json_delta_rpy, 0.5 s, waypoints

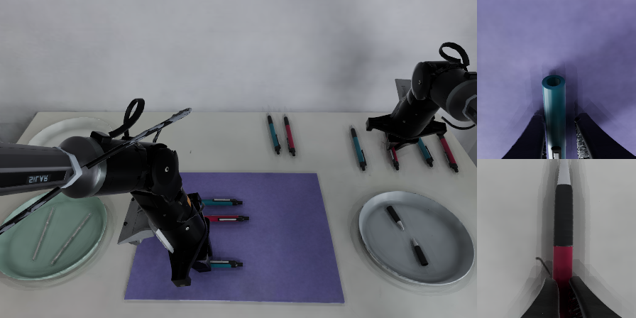R 568 -304 15, 31 -2 -95, -8 -100 -1, 10. L 288 68 17, -1 -26 -97, 100 1 -1, 20. Camera 15 2 512, 71 3 -70, 3 -100 -1

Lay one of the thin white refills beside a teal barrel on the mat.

{"right": {"position": {"x": -37.7, "y": 25.9, "z": 56.9}, "rotation": {"roll": -0.3, "pitch": 3.2, "yaw": 6.9}, "grip": 0.00}, "left": {"position": {"x": 4.4, "y": 27.7, "z": 57.1}, "rotation": {"roll": 3.0, "pitch": -2.7, "yaw": -14.6}, "grip": 0.21}}
